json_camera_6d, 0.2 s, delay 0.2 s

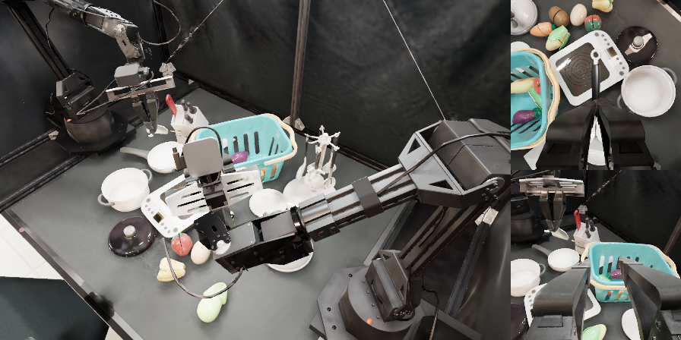R -86 -23 618, -25 -61 75, 95 -29 8, 34. L -245 -102 833, 19 95 26, -97 22 -8, 7. Camera 730, 0 -70 -72
{"right": {"position": [-0.086, -0.023, 0.618], "rotation": [-0.173, -0.734, -0.656, 0.953, -0.293, 0.077], "gripper": 0.034}, "left": {"position": [-0.245, -0.102, 0.833], "rotation": [0.133, 0.234, -0.963, -0.972, 0.220, -0.081], "gripper": 0.007}}

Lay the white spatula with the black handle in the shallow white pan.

{"right": {"position": [-0.089, -0.020, 0.616], "rotation": [-0.185, -0.730, -0.658, 0.948, -0.309, 0.077], "gripper": 0.034}, "left": {"position": [-0.244, -0.069, 0.887], "rotation": [0.192, 0.405, -0.894, -0.954, 0.291, -0.073], "gripper": 0.000}}
